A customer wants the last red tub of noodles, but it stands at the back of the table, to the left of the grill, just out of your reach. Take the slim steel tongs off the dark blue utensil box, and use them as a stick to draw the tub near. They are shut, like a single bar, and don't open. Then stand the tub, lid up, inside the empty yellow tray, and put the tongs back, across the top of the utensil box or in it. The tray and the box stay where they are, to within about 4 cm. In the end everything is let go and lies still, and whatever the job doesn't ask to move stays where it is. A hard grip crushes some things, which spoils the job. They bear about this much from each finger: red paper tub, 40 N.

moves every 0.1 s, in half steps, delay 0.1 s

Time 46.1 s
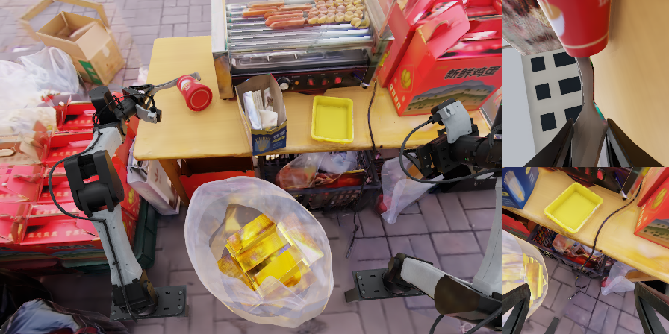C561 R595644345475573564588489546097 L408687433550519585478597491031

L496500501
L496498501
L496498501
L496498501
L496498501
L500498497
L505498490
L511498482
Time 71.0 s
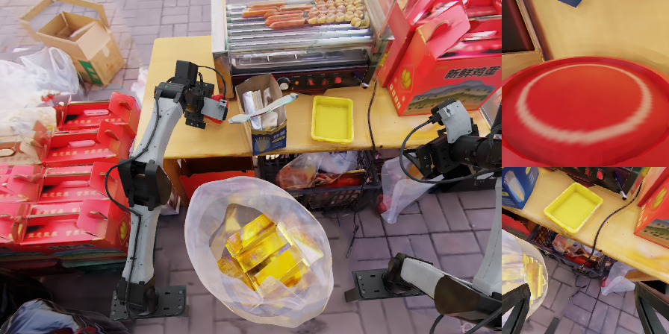C561 R595644345475573564588489546097 L457693416523583551476556421098

hold
hold
L499504496
L499506496
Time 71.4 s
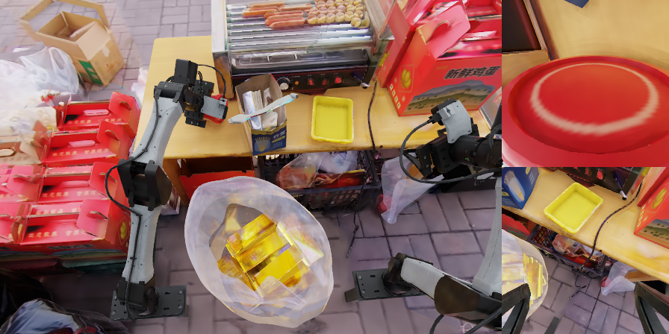C561 R595644345475573564588489546097 L458692416524582552477557421098

L499506496
L499506496
L499506496
L499504496
L499506496
L499506496
L499504496
L499504496
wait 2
L500496500
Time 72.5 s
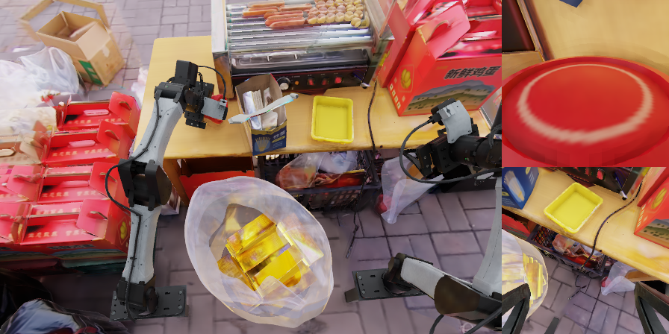C561 R595644345475573564588489546097 L457694416523583551476556421098

L500494500
L500494500500498500495
L500494500500498500495
L499494501500500500493
L499494501501500501493
